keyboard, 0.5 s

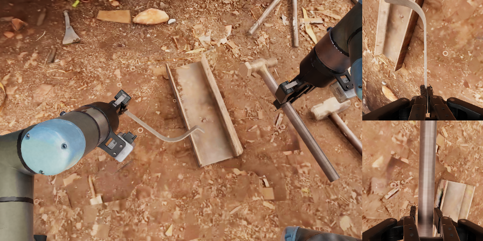R 232 709 356, -32 94 -10, -83 -33 -45, 31. L -155 688 328, 13 80 58, -65 51 -56, 3. Camera 867, -2 92 40, 100 2 0

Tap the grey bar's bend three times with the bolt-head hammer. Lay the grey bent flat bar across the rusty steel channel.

R> a15 f1 s7 k4 q7 j9 x31 L> d26 f11 s2 i9 q4 l1 x3
